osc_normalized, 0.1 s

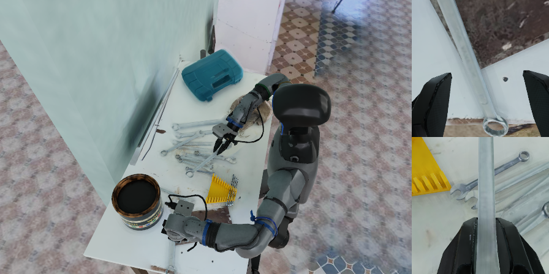R 238 -68 66, 38 62 -68, 85 -53 -1, 14. L 284 270 68, 10 -18 -98, -99 5 -11, 54. Camera 121 562 980, 15 -59 -79, -97 -24 0

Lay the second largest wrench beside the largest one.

[0.000, 0.000, 0.000, 0.000, 0.000, 0.000, 1.00, 0.000, 0.000, 0.000, 0.000, 0.000, 0.000, -0.33]
